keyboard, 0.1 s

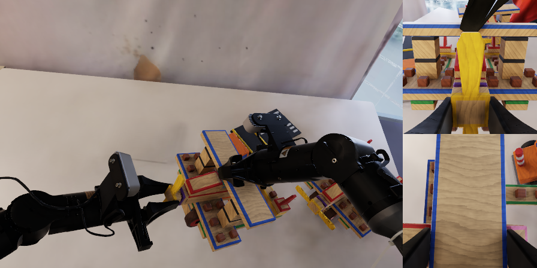R 72 472 270, -53 77 34, 84 42 35, 63. L -62 478 217, 82 45 35, 38 2 -92, 31. Camera 733, 0 79 61, 100 0 0

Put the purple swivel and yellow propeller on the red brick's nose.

R> d1 x41 L> f1 e1 l1 x31
